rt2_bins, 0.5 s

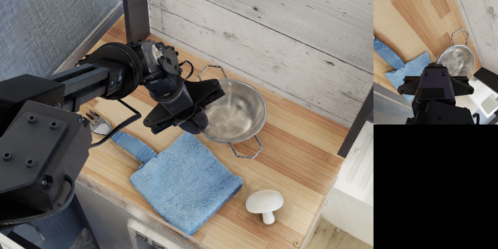R 311 31 59, 28 -23 -93, 76 -54 36, 6. Camera 14 -140 616, 44 27 -86, 53 -85 0

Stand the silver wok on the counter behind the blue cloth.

0 144 124 105 128 129 152 255
